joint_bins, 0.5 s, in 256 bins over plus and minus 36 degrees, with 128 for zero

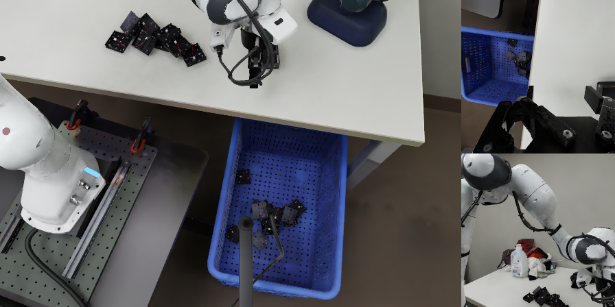R joints -22 13 -22 -129 -3 139 33, 370 -380 101, -11 -4 -99, 96 25 -12, 78. Camera -152 -481 831, 37 12 -92, 30 -95 0

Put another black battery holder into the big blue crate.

180 116 169 111 74 133 200 224
